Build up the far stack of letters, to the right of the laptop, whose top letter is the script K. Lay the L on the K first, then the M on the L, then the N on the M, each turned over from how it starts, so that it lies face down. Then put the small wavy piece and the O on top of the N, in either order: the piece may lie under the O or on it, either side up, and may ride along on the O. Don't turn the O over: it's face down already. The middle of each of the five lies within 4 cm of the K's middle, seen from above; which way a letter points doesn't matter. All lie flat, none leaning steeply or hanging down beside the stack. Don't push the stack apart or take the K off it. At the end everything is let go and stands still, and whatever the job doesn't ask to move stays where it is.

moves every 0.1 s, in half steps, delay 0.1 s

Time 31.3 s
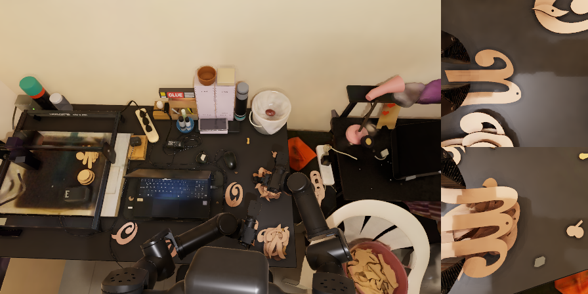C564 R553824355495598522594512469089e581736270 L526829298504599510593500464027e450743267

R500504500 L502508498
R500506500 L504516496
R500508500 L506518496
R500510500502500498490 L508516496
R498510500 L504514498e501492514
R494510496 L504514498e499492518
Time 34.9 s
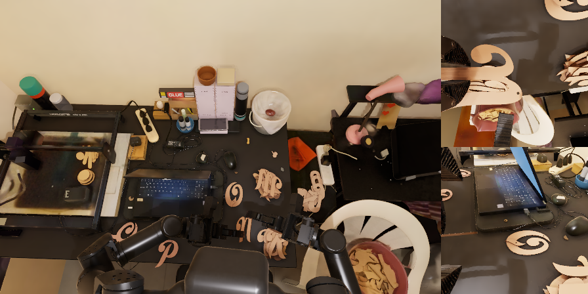C564 R529793310432566533565575484104e597738217 L521806296576565500564425482017e405734260

R466486460504498532500 L478472497492492464490
R462486464502496532500 L474474497492492466490
R461490472502496532500 L474474499492492466490
R459490480504496532500 L474474499492492464490e489500471
R459492484504496532500 L474476499490492463490e495504474
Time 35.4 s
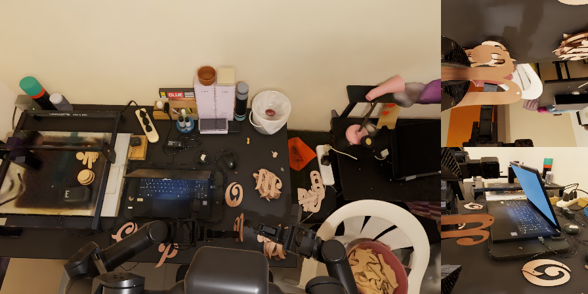C564 R522790303417543534543590490104e595737211 L515798294593536501536407490017e398731254

R458490490504496534500 L474476499490492463490
R462490498504496534500 L476474499492492466490
R466492502504496530500 L478476499492492468490
R478496503503498518500 L488486501495494480490
R480494503503498518500 L490490501497496488490
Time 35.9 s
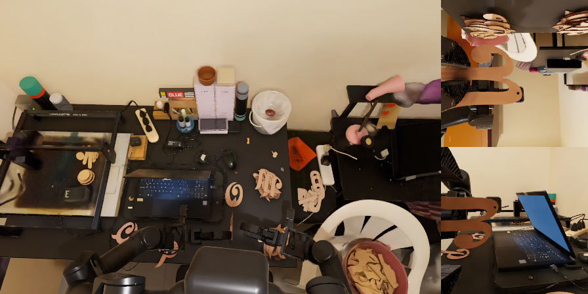C564 R515789301407519532519598496104e593739214 L509792293600507505507400498017e398732250

R480492503503498522500 L490482499499496490490
R480496503503498520500 L490484499498496492490
R484496503501500512500 L494488502498498494490
R484494503501500510500 L500492506
R482492505501498514500 L500496506
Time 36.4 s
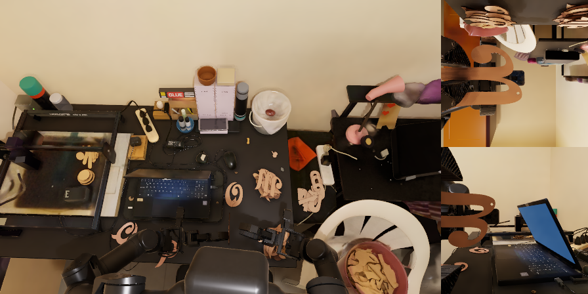C564 R512789301405507532506600499104e591741218 L507789292600501506501400500017e397732249

R482494505501498512500 L502494506
R482496505502500506500 L502494506
R482496505 L502496504
R486494503 L502498502
R492494502
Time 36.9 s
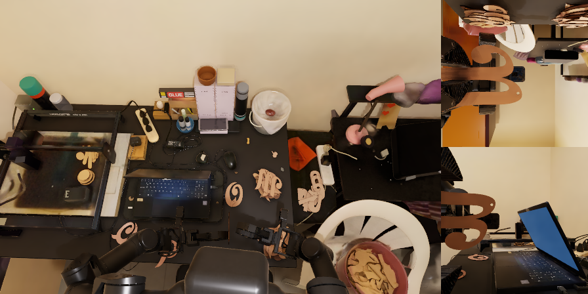C564 R509789302405501531501600500104e590742220 L507789293600500507500400500017e397732249

R494494500
R494494500
R494494502
R494494502
R496496500
hold
